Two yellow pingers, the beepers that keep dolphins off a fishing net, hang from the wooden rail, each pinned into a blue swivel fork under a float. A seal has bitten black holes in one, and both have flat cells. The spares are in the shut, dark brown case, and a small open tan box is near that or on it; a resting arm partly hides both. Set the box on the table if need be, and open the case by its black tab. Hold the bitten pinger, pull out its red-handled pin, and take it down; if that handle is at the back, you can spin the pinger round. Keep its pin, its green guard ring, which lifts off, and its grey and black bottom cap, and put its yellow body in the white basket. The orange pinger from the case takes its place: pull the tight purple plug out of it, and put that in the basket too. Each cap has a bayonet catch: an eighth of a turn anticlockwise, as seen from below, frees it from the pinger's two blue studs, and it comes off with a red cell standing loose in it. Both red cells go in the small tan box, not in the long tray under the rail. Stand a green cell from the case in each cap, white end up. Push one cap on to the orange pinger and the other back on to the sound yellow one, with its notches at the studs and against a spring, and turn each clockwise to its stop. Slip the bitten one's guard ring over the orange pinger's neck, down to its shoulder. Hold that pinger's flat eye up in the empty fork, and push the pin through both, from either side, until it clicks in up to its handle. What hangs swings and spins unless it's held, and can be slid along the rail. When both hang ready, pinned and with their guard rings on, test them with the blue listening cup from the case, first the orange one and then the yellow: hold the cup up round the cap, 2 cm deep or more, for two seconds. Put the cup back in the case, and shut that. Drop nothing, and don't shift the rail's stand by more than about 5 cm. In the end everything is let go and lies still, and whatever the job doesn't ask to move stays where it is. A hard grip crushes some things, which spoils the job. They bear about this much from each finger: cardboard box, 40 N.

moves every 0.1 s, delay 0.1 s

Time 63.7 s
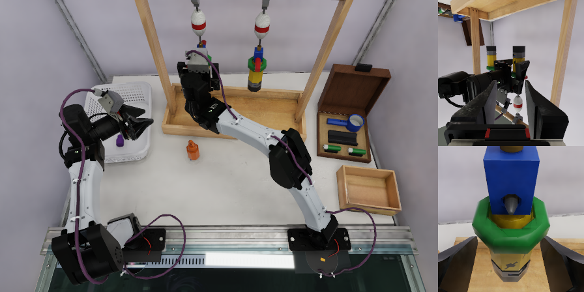C560 R478660423510500600600500490063 L437661376577509563436499577045

R501499499500501501467
R500499499500500500487
R500498499500500500486
R500499499500500500486
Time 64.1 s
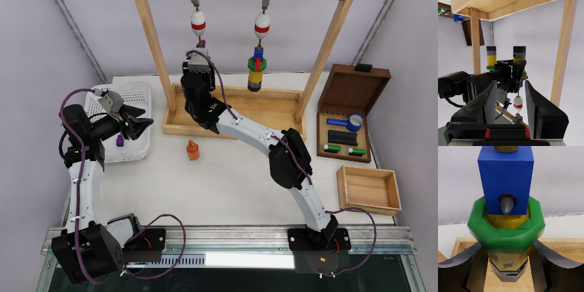C560 R478660423510500600600500490044 L437661376577509563436499577045

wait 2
R485496496502477501490
R470492493504454502490
R472495489503441500490
R476497486502438499490
R484499488502443499490
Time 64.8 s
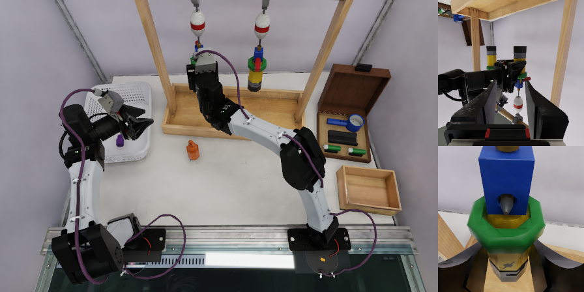C560 R475660423472500596596501528044 L437661376577509563436499577045

R490500488501447499490
R495501492501466499490
R499502495501483499490
R497501492501493499534
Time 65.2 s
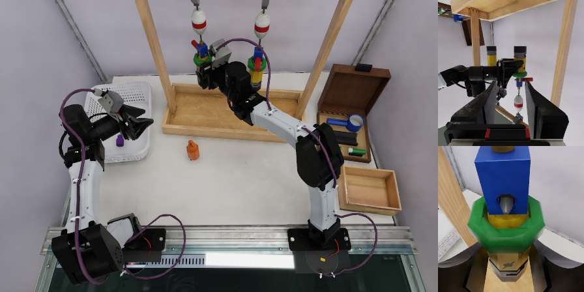C560 R477660425441500581581501559044 L437661376577509563436499577045

R495502491500496499534
R497501492501497499529
R497499493501497499500
R497499493
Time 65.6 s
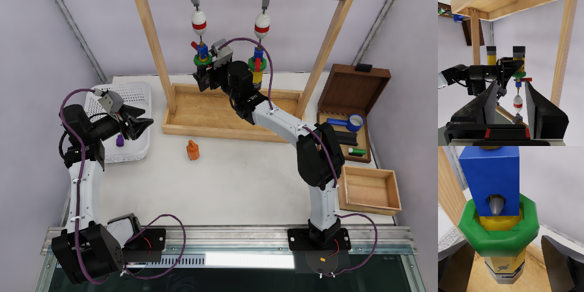C560 R477661424440501580580501560077 L437661376577509563436499577045

R497497493
R497497494
R498495495
R498492496
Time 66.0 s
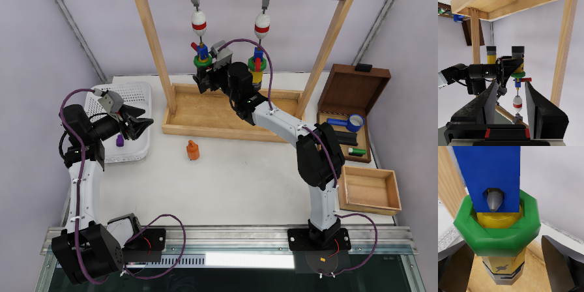C560 R476662423439502579579501561077 L437661376577509563436499577045

R513494502501523500500
R528497509500548499500
R530502506499560498500
R530506504498564497500
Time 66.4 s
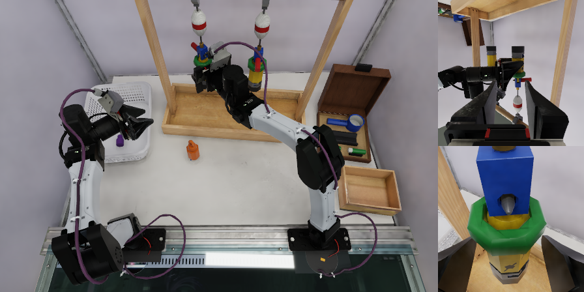C560 R477660421458501591591501542077 L437661376577509563436499577045

R517502508500556499500
R505510512499548500500
R505521511497534498500
R509526508495523496500
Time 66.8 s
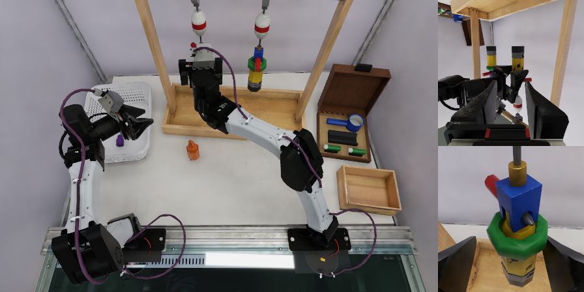C560 R474653421499496600600505501077 L437661376577509564436499577045

R514525506495514495500
R513517507497510496500
R508515507498507497500
R506515508498506497500
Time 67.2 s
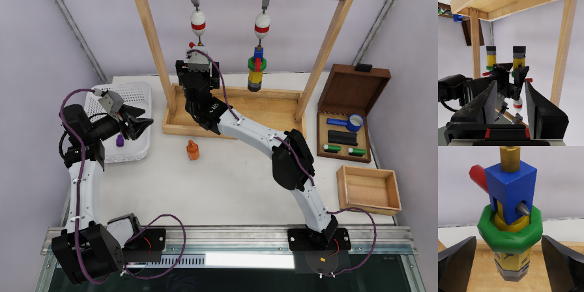C560 R477656421507498600600503493077 L437661376577509564436499577045

R504514507498505497500
R501513506498503498500
R501510503498501498500
R501503501
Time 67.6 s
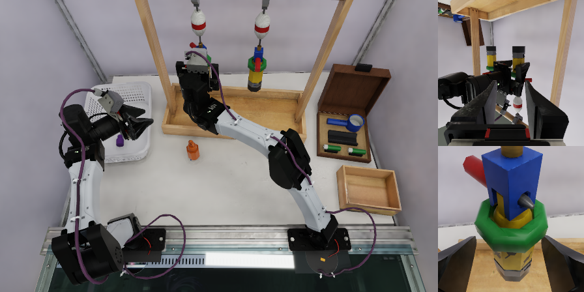C560 R477660422511500599599500489077 L437661376577509564436499577045

R501497501
R501497501
R501496501
R501496501
R500497500
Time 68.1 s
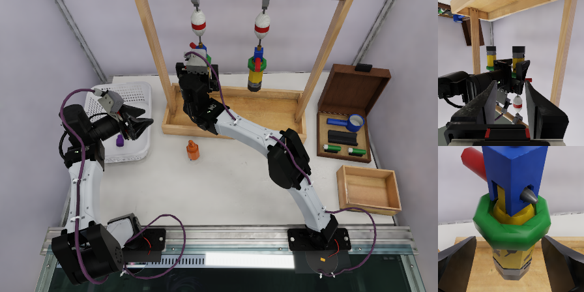C560 R477661422511500599599500489077 L437661376577509564436499577045

R500497500
R499497499
R499497499
R499497499
R499497499500500501460
R500497499500500501460
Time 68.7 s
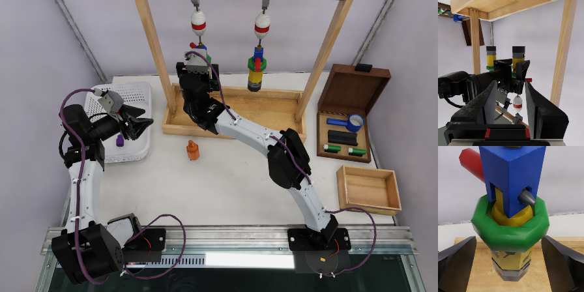C560 R477660423511500599599500489066 L437661376577509564436499577045

R500497499500500501464
R499498499501499501486
R499498499501499501486
R499498499501500501486
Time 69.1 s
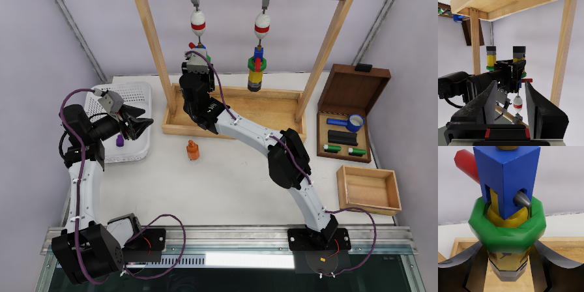C560 R477660423512500599599500488045 L437661376577509564436499577045

R499498500
hold
R484495496502476501490
R469491493504453502490
R471494488503440501490
R476497486502437499490
R484499489502443499490
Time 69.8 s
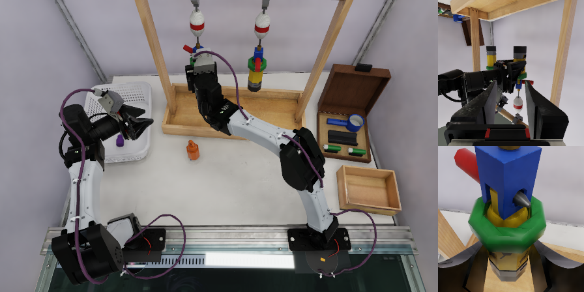C560 R475660422471500596596501529045 L437661376577509564436499577045

R490500489502447499490
R495500493501466500490
R499501495501483500490
R497501493501493499534
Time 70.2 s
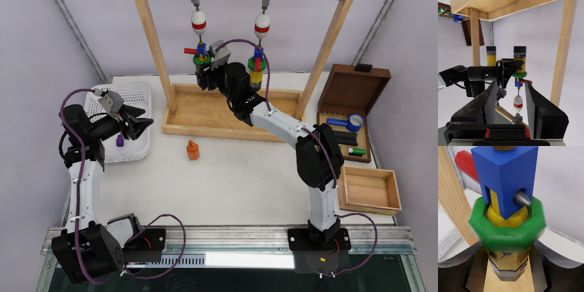C560 R477660424441500580580501559045 L437661376577509564436499577045

R496501492501497499534
R497501493501498499529
R497500494
R497500494
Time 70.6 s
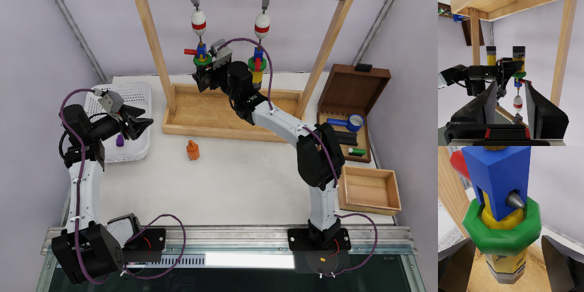C560 R476661424440500580580501560077 L437661376577509564436499577045

R497500494
R497499494
R497497495
R499495497
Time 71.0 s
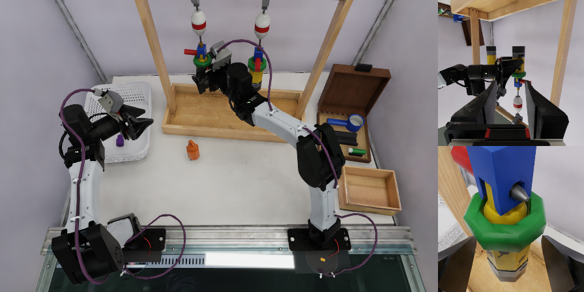C560 R476662422439501579579501561077 L437661376577509564436499577045

R514497505501523500500
R530500511500547500500
R530504508498560499500
R529506504498563498500
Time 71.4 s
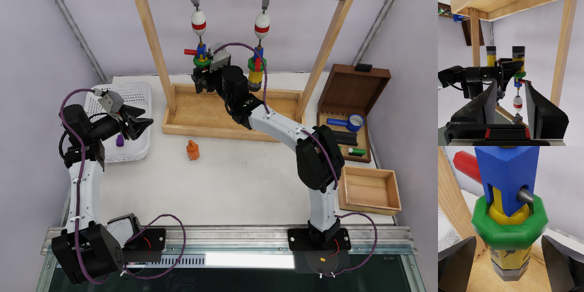C560 R477660421459500591591500541077 L437661376577509564436499577045

R516504507498555499500
R504513510497548499500
R504525511495534497500
R508531508493523495500
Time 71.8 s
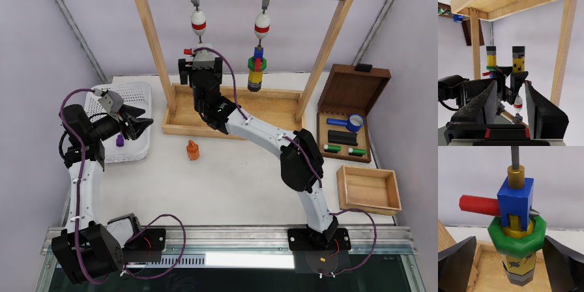C560 R474652421499494600600507501077 L437661376577509564436499577045

R513531505493514493500
R512522506495510495500
R508519506496507496500
R505519506496505496500
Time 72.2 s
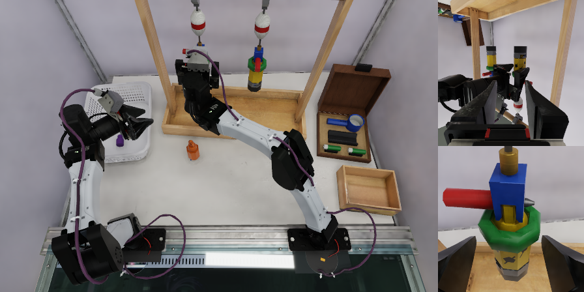C560 R476655421508496600600505492077 L437661376577509564436499577045

R503519506496504496500
R501517505496502496500
R500512503497501497500
R501504501
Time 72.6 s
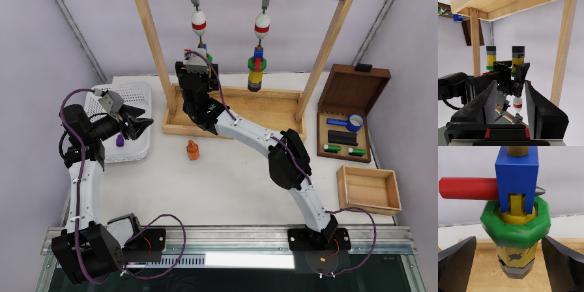C560 R476660422511500599599499489077 L437661376577509564436499577045

R501497501
R501494501
R501494501
R501496501
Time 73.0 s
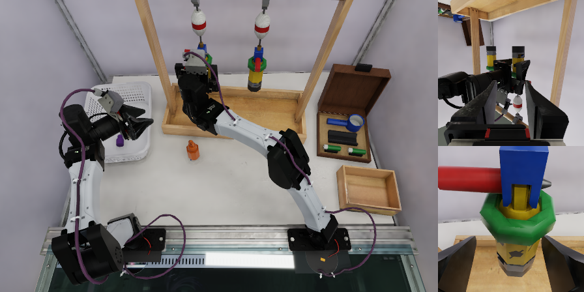C560 R476660422511500599599499489077 L437661376577509564436499577045

R501497500
R501497500
R501497500
R500497500
R500497500
R500497500
R500497500
R505497502
R509497503
R509498503
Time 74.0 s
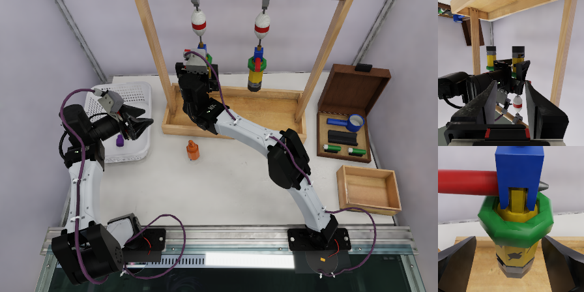C560 R477660423512500599599500488077 L437661376577509564436499577045

R507498501
R502496498501499501460 L508493517494498502500
R499493496501498501460 L517487533487497504500
R499493496501498501464 L526472547487497507500
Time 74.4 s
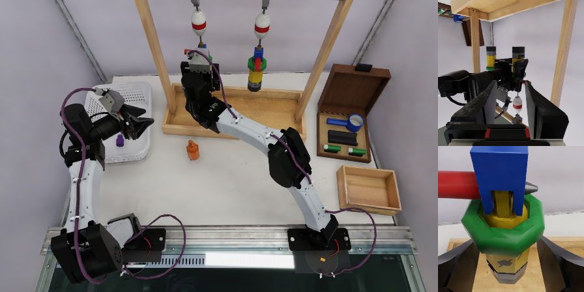C560 R479662424513501599599499487045 L440659378578511562437502578045

R500493496501498501486 L527466553489496509500
R484490493503475502486 L524471548492494509500
R469487491504452503486 L524467542496495509500
R470489488504440502490 L524470538498495507500
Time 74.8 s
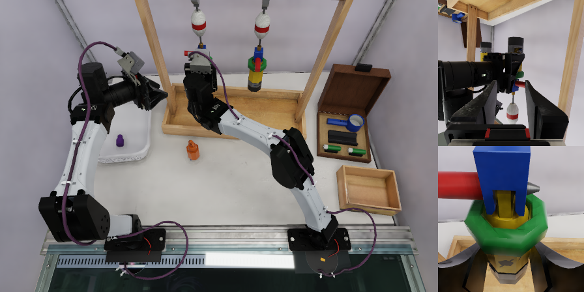C560 R478662422497501600600499503045 L451647395577522560438504578045

R474492490503439501490 L526473537500496505500
R484493493503445502490 L527480532500497503500
R489495493503449501490 L528482528501498502500
R494495497503467501490 L518487518
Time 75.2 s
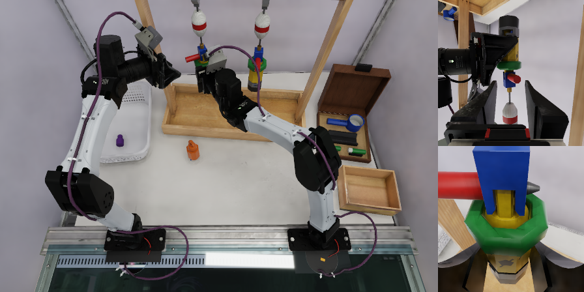C560 R477662422449502586586501551045 L462641406576524560438500578045

R498496500503484501490 L508489509501498500500
R496496499502494501528 L499492502
R494496498502498501528 L497491501
R496496499502499501524 L497490501
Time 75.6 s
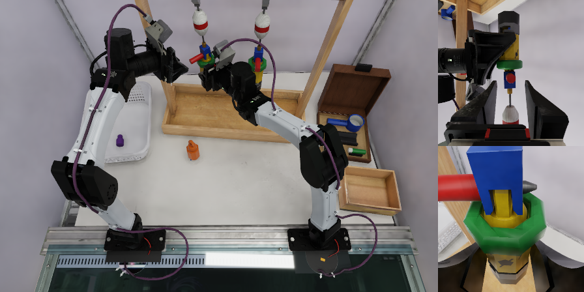C560 R479661423439502579579501561070 L465640407576525560438500578045

R496497500 L497490501
R496498500 L497490501
R496498500 L497491501
R496499500 L498494501
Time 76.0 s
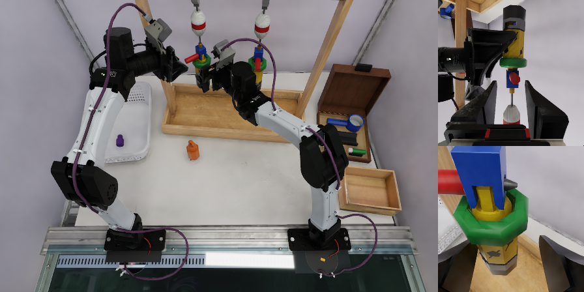C560 R478660423439500579579501561071 L464639407575524561437500578045

R497500500 L499497500
R497501499
R497502499
R497503500
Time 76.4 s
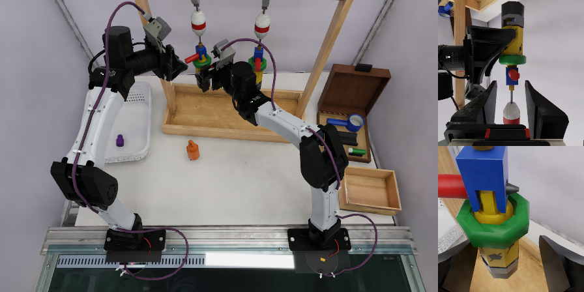C560 R478660423439499579579501561071 L464638408575524561437500578045

R498503500
R500503501
R500503502
R500503502
R500503502
R500503502
R500503501
R500503501
R500503501
R500503501
R500503501
R500502501 L504501506501505500500
R500503501 L508503512501510500500
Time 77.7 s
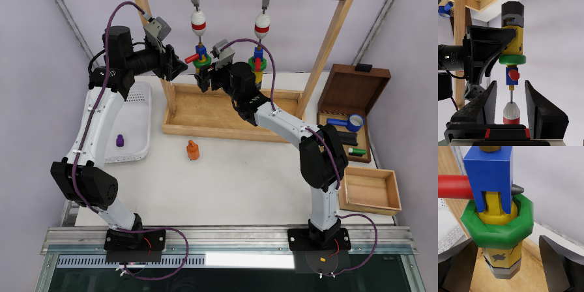C560 R478660422438499579579501562071 L464638408575524561437500578045

R500503501 L514506517500511500500
R500503501 L517513518499509501500
R500502501 L518516514498506501500
R500502501 L520512510499505501500
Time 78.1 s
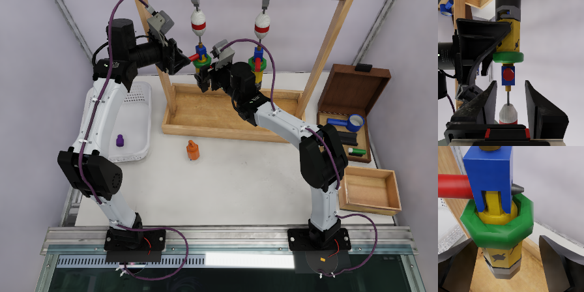C560 R478660422438499579579501562071 L467639414578524557441500581045

L516506505501504500500
L513504502501504500500
L507504501
L505504502
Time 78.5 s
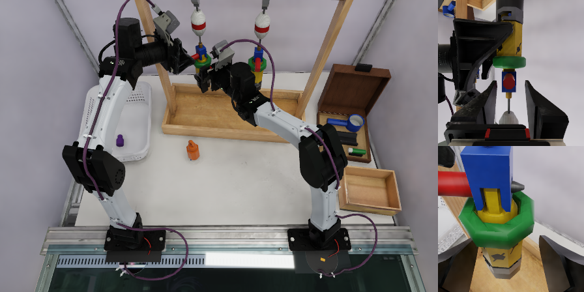C560 R477660422438500579579501562071 L470639415580524555443500582045

L505504502
L505504502
L505504502
L505504502
L504502500
L502501499
